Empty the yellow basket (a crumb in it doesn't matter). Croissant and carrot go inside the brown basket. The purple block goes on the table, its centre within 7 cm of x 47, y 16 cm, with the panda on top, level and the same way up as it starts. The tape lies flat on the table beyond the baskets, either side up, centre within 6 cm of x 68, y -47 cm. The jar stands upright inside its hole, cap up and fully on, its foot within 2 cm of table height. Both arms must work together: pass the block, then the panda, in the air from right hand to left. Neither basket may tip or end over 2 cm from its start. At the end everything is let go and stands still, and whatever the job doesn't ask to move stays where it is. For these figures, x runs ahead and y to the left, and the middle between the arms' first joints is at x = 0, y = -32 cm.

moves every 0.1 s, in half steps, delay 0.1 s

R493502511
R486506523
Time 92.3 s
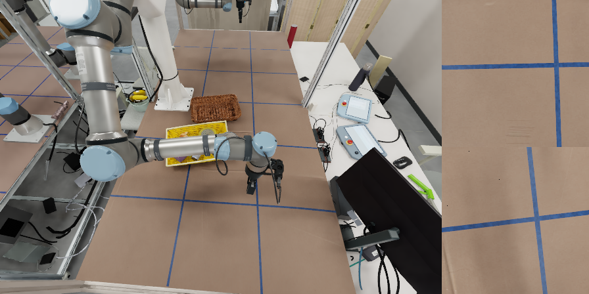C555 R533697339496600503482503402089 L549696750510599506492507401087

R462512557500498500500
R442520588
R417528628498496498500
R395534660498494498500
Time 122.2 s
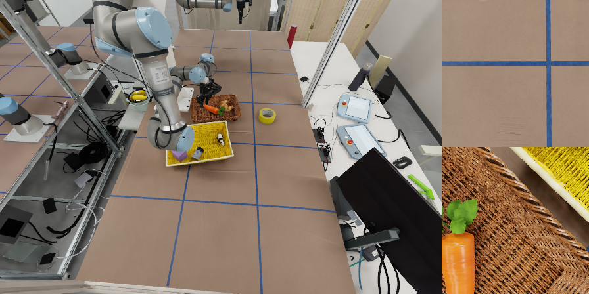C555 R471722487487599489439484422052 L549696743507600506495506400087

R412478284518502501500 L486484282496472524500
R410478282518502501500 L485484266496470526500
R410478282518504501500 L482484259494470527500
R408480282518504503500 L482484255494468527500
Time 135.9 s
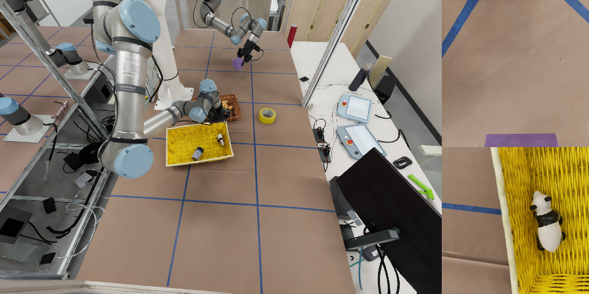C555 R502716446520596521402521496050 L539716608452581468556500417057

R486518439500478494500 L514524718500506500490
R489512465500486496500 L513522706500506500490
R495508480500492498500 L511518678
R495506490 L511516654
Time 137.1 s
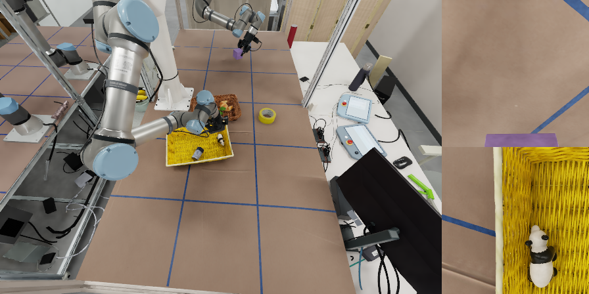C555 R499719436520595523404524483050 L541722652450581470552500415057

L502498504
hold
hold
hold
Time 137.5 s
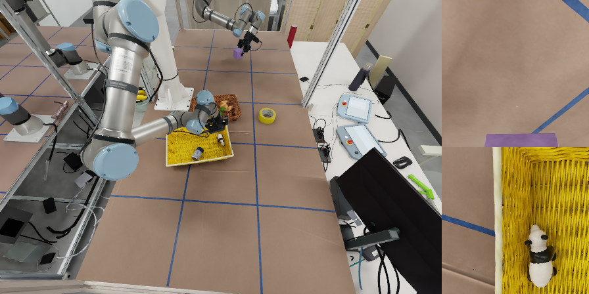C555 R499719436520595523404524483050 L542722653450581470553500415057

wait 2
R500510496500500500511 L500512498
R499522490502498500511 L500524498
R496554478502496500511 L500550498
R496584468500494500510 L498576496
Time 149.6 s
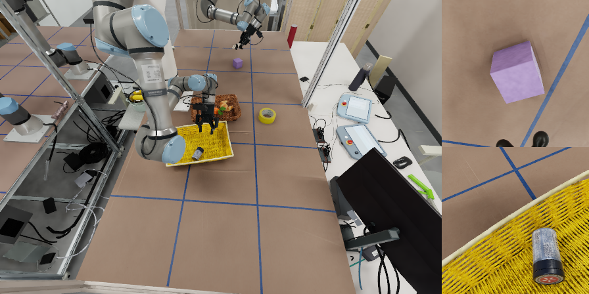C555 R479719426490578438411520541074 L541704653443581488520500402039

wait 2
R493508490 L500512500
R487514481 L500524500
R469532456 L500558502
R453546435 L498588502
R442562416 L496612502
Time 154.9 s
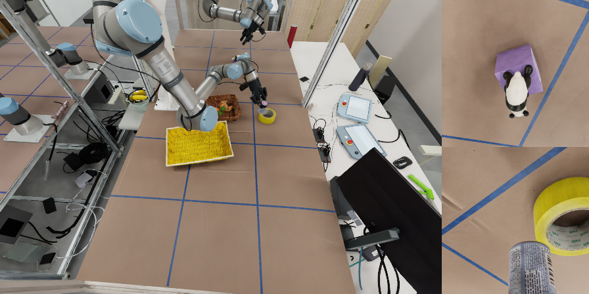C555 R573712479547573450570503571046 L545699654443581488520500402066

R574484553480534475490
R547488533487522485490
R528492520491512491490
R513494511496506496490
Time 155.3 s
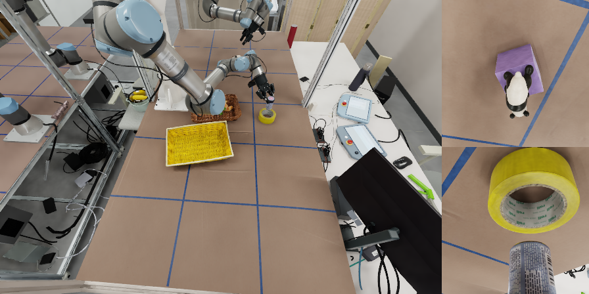C555 R583710486546562437581500559046 L545699654443581488520500402066

R506496506
R502498504
hold
hold
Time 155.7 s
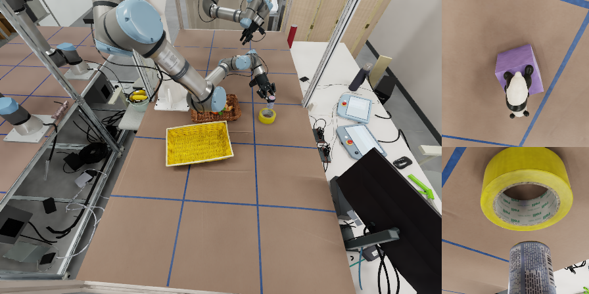C555 R584710487546561435582500558046 L545699654443581488520500402066

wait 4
R500510498
R498522498
R496550498
R494578496
R494594496
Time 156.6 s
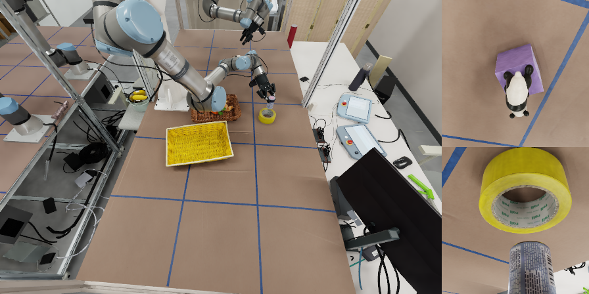C555 R584712488546561435582500558046 L544699654443581488520500402066

R496602496
R496602496
R498598496
R498584498
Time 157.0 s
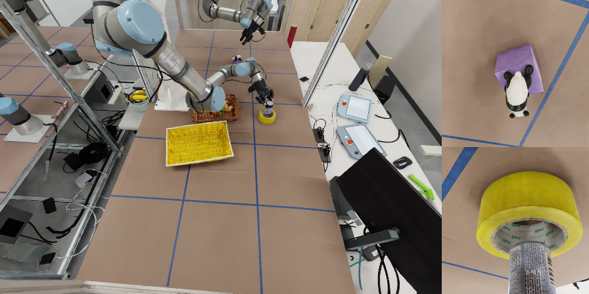C555 R584723487546561435582500558046 L544699654443581488520500402066

R500572500
R500558500
R500546502
R500530502
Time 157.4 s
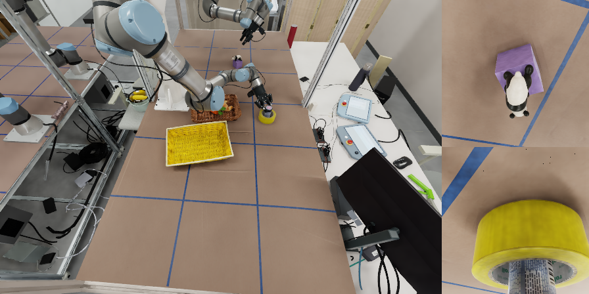C555 R584732487546561435582500558046 L544699654443581488520500402066

R498520502
R498512502500500500527
R498508502500500500527
R500504500500500500527
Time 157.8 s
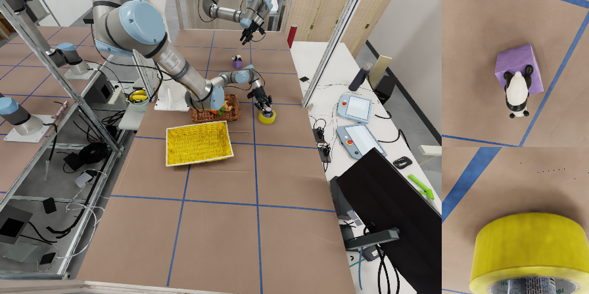C555 R584735487546561435582500558046 L544699654443581488520500402066

R500502500500500500527
R500502500500500500522
R500502500500500500506
hold
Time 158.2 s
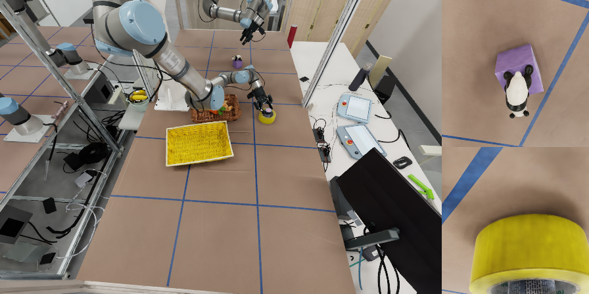C555 R584735487545561435582501557073 L544699654443581488520500402066

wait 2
R495488508
R489476517
R477444536
R464414553
R460376559
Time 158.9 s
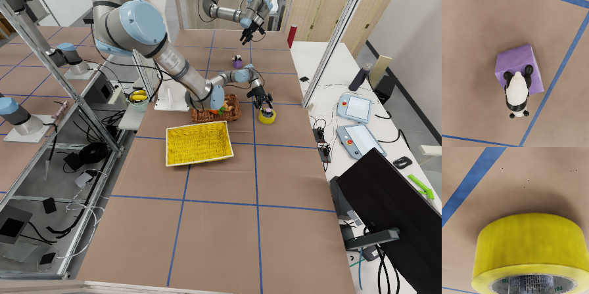C555 R583733489545561435582501557073 L544699654443581488520500402066

R458346559
R465342549
R471346538
R480374526
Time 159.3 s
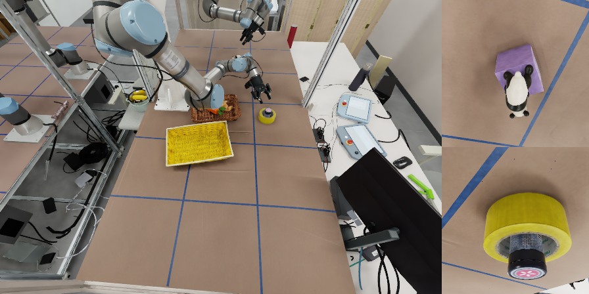C555 R578717496546561435582501558073 L544699654443581488520500402066

R487400515
R492434507
R496460502
R500476500
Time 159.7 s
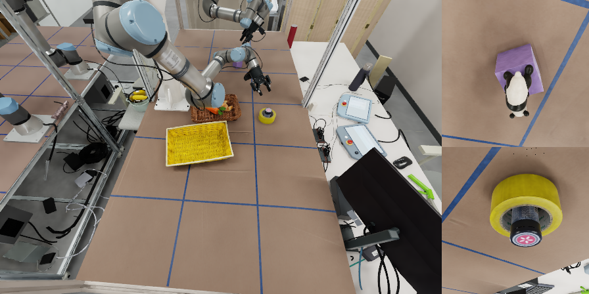C555 R576704498546561435582501558073 L544699654443581488520500402066

R502486498
R502492498
R502494498
hold
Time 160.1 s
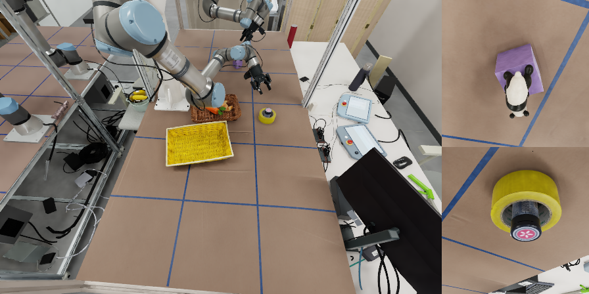C555 R576702498546561435582501558073 L544699654443581488520500402066

hold
hold
hold
hold
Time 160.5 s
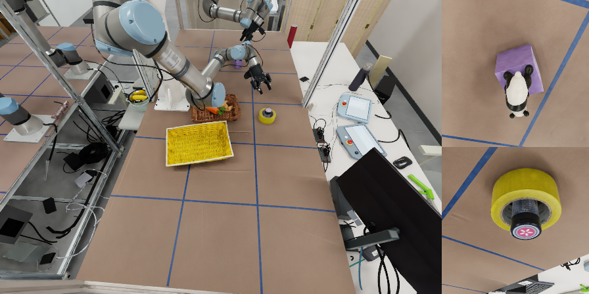C555 R576702498545561435582501557073 L544699654443581488520500402066

hold
hold
hold
hold
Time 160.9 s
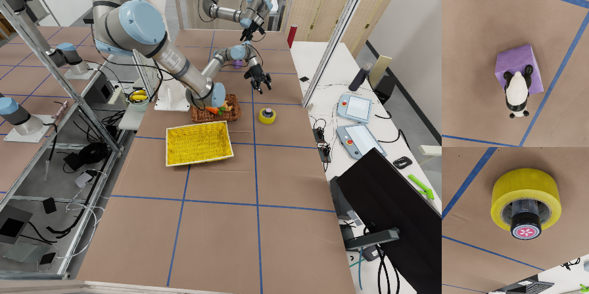C555 R576702498546561435582500557073 L545699654443581488520500402066

hold
hold
hold
hold
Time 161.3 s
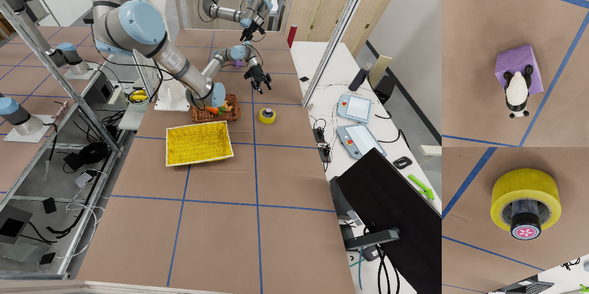C555 R576702498546561435582500557073 L545699654443581488520500402066

hold
hold
hold
hold
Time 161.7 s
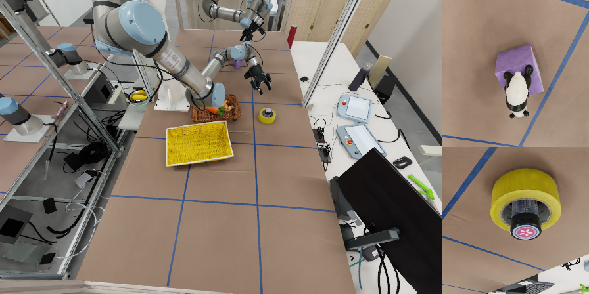C555 R576702498545561435582501557073 L545699654443581488520500402066

done
